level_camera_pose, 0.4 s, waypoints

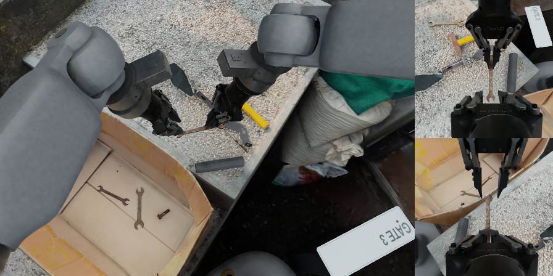R 4 642 289, -44 89 -14, -28 1 96, 8. L -59 611 274, 36 93 11, 29 0 -96, 30. Camera 993, 0 93 37, 100 0 0
R501661322456589486472501596008 L485653318536593511529500404030

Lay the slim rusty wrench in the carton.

R501660323455589487472500596000 L488661319536593511529500404030
